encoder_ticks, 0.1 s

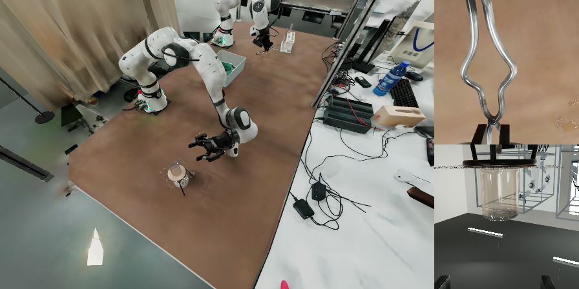R joints 9 60 -18 -78 -66 73 -47, 558 -838 219, -48 -87 15, 88 -48 0, 75. L joints -24 18 -19 -111 37 112 53, 499 252 183, 17 46 -87, -92 38 2, 15. Camera 857 -1136 850, -30 50 -81, 87 50 -1
2152,2732,1843,1164,1298,2877,1519,75,1778,2257,1831,782,2466,3322,2646,15

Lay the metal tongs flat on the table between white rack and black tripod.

2152,2732,1843,1164,1298,2877,1519,75,1741,2358,1819,875,2580,3401,2761,0
